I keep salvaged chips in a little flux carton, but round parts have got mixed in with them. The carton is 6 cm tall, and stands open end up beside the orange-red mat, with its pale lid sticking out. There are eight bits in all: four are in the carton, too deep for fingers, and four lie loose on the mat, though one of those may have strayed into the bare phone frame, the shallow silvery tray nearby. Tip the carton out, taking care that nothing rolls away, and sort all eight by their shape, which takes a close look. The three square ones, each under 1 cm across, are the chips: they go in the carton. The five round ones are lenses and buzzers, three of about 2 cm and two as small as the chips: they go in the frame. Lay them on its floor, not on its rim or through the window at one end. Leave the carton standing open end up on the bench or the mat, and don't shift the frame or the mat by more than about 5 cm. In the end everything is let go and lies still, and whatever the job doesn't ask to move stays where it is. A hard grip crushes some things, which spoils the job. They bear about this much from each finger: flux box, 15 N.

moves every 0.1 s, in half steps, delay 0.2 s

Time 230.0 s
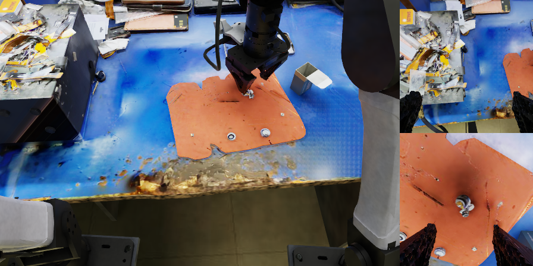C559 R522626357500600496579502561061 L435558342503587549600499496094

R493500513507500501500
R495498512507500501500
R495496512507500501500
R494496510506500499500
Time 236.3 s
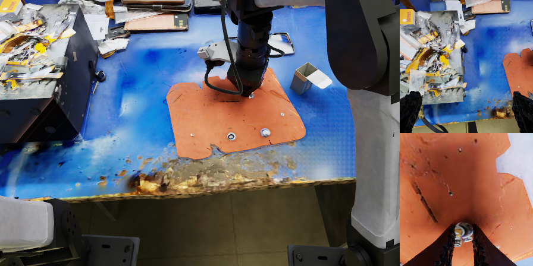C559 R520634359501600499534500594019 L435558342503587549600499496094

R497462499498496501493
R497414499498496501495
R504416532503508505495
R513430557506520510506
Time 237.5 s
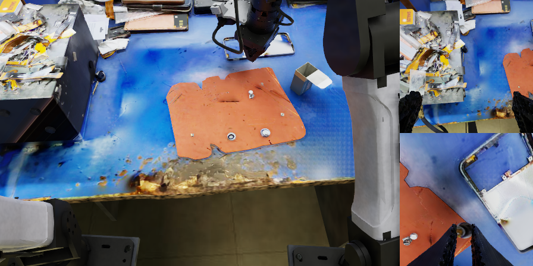C559 R524626382493599511556495583018 L435558342503587549600499496094

R515488556501534518500
R512486553501532518500
R509486536500526516500
R505500513496518514500
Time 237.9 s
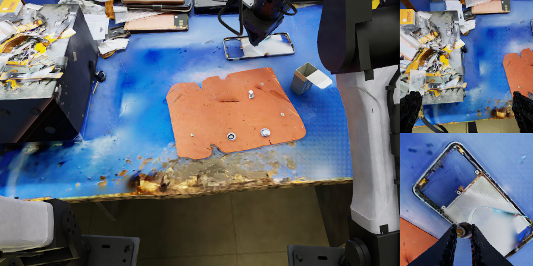C559 R527627395489598517569495572018 L435558342503587549600499496094

R499510498494510510500
R497516495495506507500
R497522495497506506500
R497524495497504506500
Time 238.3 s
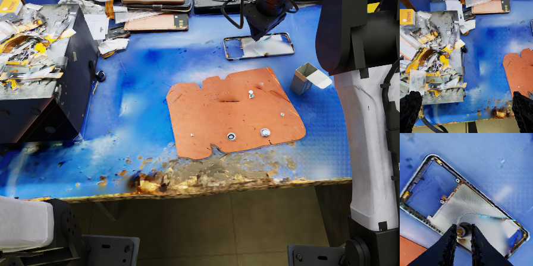C559 R528628395488598517572497569018 L435558342503587549600499496094

R496516505499504507500
R493508513505504509500
R493510513505504509500
R494512510504504507500
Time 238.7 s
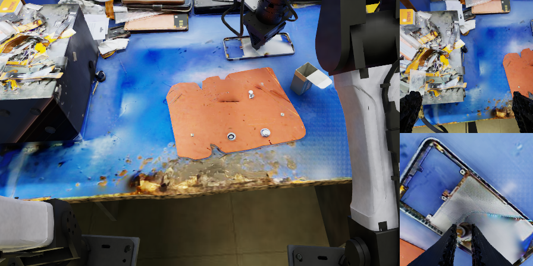C559 R529632393489598514573499568018 L435558342503587549600499496094

R494502510504504507500
R493496513504504507500
R494496510504504507500
R494496510502502508500
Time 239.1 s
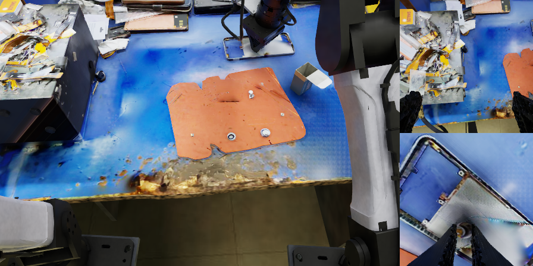C559 R529634393488598514573499568018 L435558342503587549600499496094

R493496508502502508500
R493494508502502508500
R493494508502502508500
R493494508502502508500
R493496508502502508500
R493494508502502508500
R495496507501502506500
R498496508503502505500
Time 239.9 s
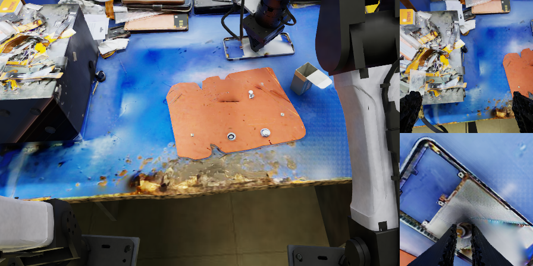C559 R528634394488598515573499568018 L435558342503587549600499496094

R498496508503502505500
R498496508
R497496506
R498496505
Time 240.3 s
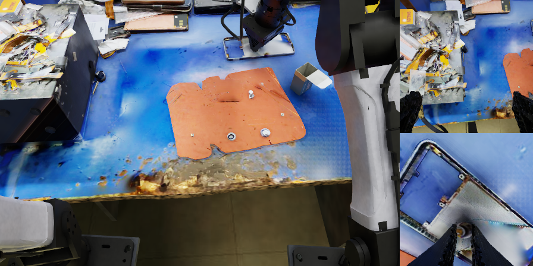C559 R528634394487598515573499568018 L435558342503587549600499496094

R498496505
R500496504
R500496504
R500496504
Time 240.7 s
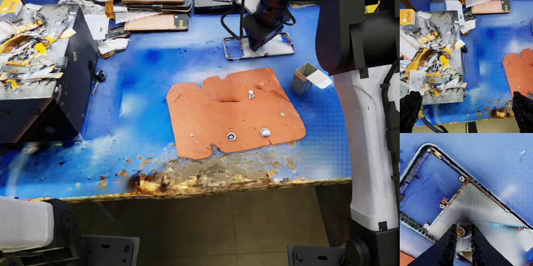C559 R528634394486598515573499568018 L435558342503587549600499496094

R500496504
R502496503
R502496503
R502496503
R502496503
R502498503501504502514
R502496503501502502508
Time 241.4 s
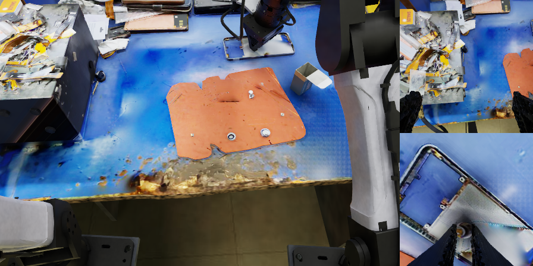C559 R528634394486598515573500568018 L435558342503587549600499496094

R502496503
R502496503
R502496503
R502496503
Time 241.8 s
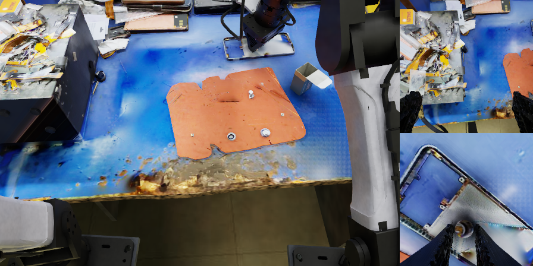C559 R528634394486598515573500568026 L435558342503587549600499496094

R502498503
R502454503
R502412503
R497414474496512497500
R491440431486524496500
R494474407478526494500
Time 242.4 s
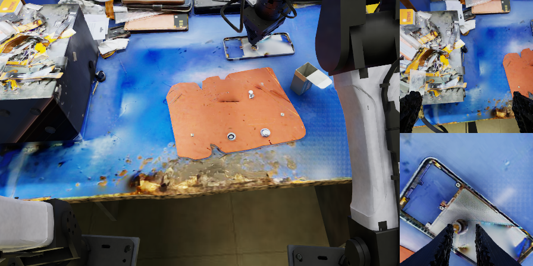C559 R527626398485597521574497567026 L435558342503587549600499496094

R492462404482530489500
R483442413491530489500
R485436428496528489500
R488436429499530489500
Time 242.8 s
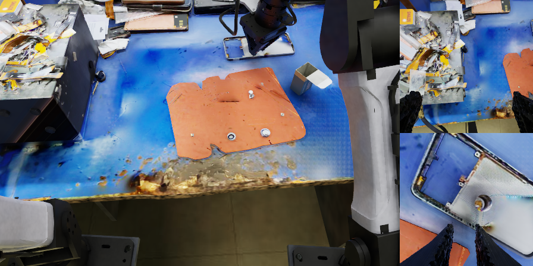C559 R526629381490599506584505555026 L435558342503587549600499496094

R491444423495534487500
R496454424495530487500
R493452426495530487500
R495452425495530487500
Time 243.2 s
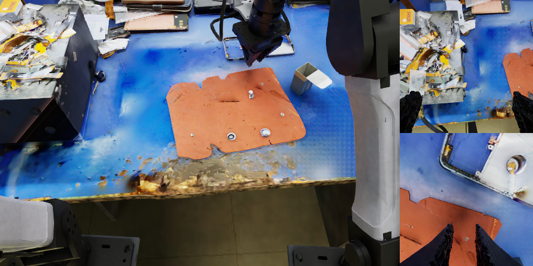C559 R523626372493600503590505544026 L435558342503587549600499496094

R497452426493530488500
R502454442496522489500
R507470459500514491500
R512486473500508491500
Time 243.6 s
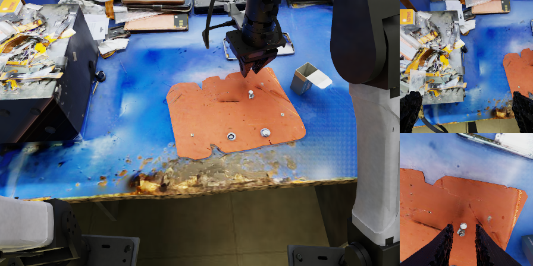C559 R520625364496600499595504532026 L435558342503587549600499496094

R513494481502504492500
R508490493506502494500
R504490500509500495500
R504490503509500495500
